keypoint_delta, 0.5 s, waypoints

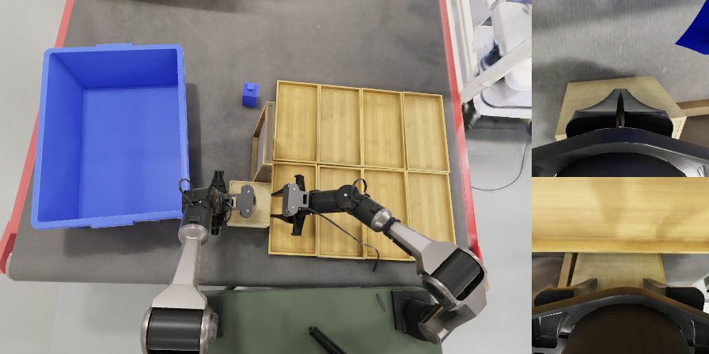R 101 879 150, -70 71 3, -4 1 -100, 52. L -44 881 157, 17 97 17, 4 -18 98, 0. Camera 952, 8 96 25, 100 -8 0

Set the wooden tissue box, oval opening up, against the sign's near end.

R493499498494499495498494486 L514495496509499496508499496
